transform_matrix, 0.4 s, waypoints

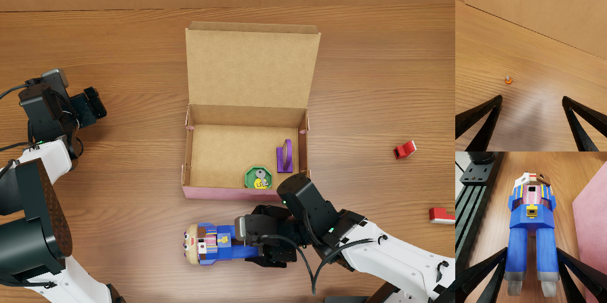R 148 -10 47, -2 70 -72, 100 3 -1, 65. L 467 363 67, 78 7 -62, 25 -95 21, 88. Camera 23 42 902, 35 -1 -94, -3 -100 0
right matrix: -0.016 1.000 -0.024 0.148 0.716 0.029 0.697 -0.010 0.698 -0.006 -0.716 0.047; gripper: 0.065
left matrix: 0.572 0.249 0.781 0.467 0.317 -0.946 0.069 0.363 0.756 0.208 -0.620 0.067; gripper: 0.088

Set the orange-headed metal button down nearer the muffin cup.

right matrix: 0.000 1.000 -0.006 0.150 0.731 0.004 0.683 -0.011 0.683 -0.004 -0.731 0.045; gripper: 0.024
left matrix: 0.569 0.320 0.757 0.472 0.233 -0.946 0.224 0.407 0.788 0.049 -0.613 0.051
